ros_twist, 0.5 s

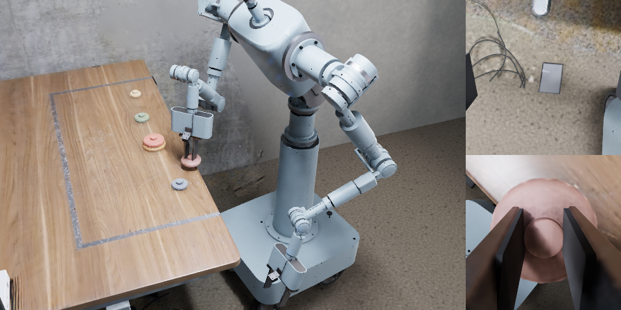R 449 -42 53, 15 11 -98, 61 -79 0, 23. L 352 409 -324, 32 1 -95, -1 -100 -1, 88. Base. Camera 1065 1322 1154, -41 -69 -59, -86 51 0

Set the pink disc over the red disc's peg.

right_twist: {linear: {x: 0.069, y: -0.193, z: 0.073}, angular: {x: 0.01, y: -0.01, z: 0.01}}
right_gripper: {position: 0.013}
left_twist: {linear: {x: 0.000, y: 0.000, z: 0.000}, angular: {x: 0.00, y: 0.00, z: 0.00}}
left_gripper: {position: 0.088}
cmd_vel: {linear: {x: 0.000, y: 0.000}, angular: {z: 0.003}}
